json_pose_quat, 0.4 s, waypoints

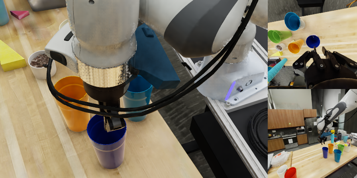R 373 156 234, 2 -10 -99, 2 99 -10, 32. Camera 435 490 732, -21 -60 -77, -94 33 0
{"arm": {"position": [0.373, 0.156, 0.234], "rotation": [0.012, 0.009, 0.999, -0.050], "gripper": 0.032}}

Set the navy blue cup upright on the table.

{"arm": {"position": [0.371, 0.162, 0.239], "rotation": [-0.001, 0.003, 0.999, -0.041]}}
